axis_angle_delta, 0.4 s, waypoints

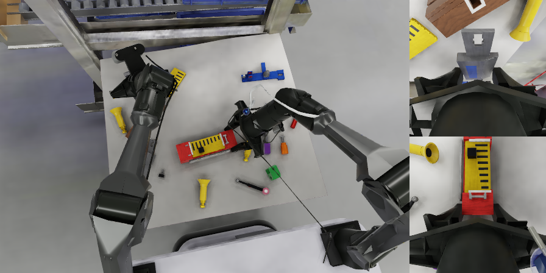R 341 -38 22, -6 55 -84, 99 10 0, 50. L 535 206 76, 47 34 -82, -33 92 20, 44. Camera 161 84 750, 27 -6 -96, -19 -98 1

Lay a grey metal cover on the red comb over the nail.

right position: 0.0 0.0 0.0; rotation: 0.02 -0.06 1.00 0.1; gripper: 0.7
left position: -4.9 -4.8 0.7; rotation: -0.05 0.40 -0.92 29.5; gripper: 0.0
